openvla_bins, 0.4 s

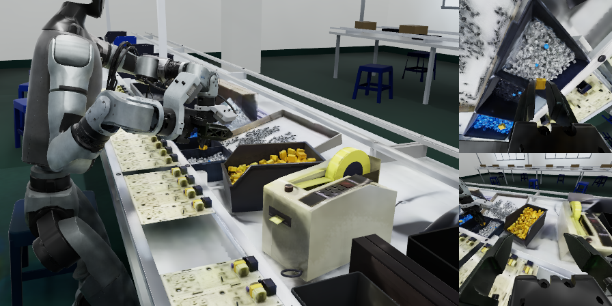R -33 -45 846, 70 8 71, 67 28 -69, 82. L -70 -25 1242, -5 98 19, -58 12 -81, 15. Camera 467, 0 -95 -33

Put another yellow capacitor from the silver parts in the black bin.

128 128 128 128 128 128 255 129 128 128 128 128 128 0
